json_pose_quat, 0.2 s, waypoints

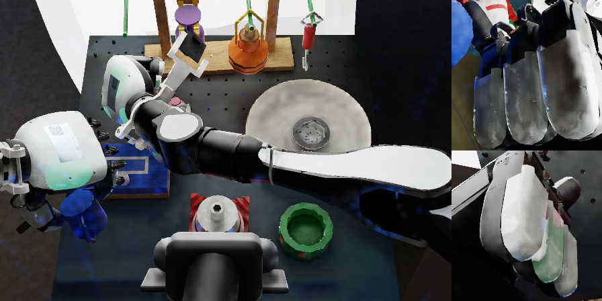R 543 102 52, 39 -30 -87, -63 -78 -1, 43, tips 21 102 77, 25 36 85, 22 75 6, 41 72 -3, 58 70 -12. L 320 198 143, -32 -21 -93, 60 -80 -2, 44, tips 27 -106 79, 29 -39 86, 13 -78 8, 31 -76 -3, 47 -74 -13. Camera 3 0 859, 48 1 -87, 0 -100 -1
{"right": {"position": [0.543, 0.102, 0.052], "rotation": [0.080, 0.910, -0.326, 0.243], "gripper": 0.043, "thumb": [0.021, 0.102, 0.077], "index": [0.025, 0.036, 0.085], "middle": [0.022, 0.075, 0.006], "ring": [0.041, 0.072, -0.003], "little": [0.058, 0.070, -0.012]}, "left": {"position": [0.320, 0.198, 0.143], "rotation": [0.050, 0.931, 0.310, -0.186], "gripper": 0.044, "thumb": [0.027, -0.106, 0.079], "index": [0.029, -0.039, 0.086], "middle": [0.013, -0.078, 0.008], "ring": [0.031, -0.076, -0.003], "little": [0.047, -0.074, -0.013]}}

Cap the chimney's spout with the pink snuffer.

{"right": {"position": [0.549, 0.094, 0.035], "rotation": [0.086, 0.909, -0.327, 0.242], "gripper": 0.040, "thumb": [0.020, 0.103, 0.077], "index": [0.025, 0.035, 0.085]}, "left": {"rotation": [0.049, 0.931, 0.311, -0.185], "gripper": 0.031, "thumb": [0.026, -0.106, 0.079], "little": [0.047, -0.074, -0.014]}}
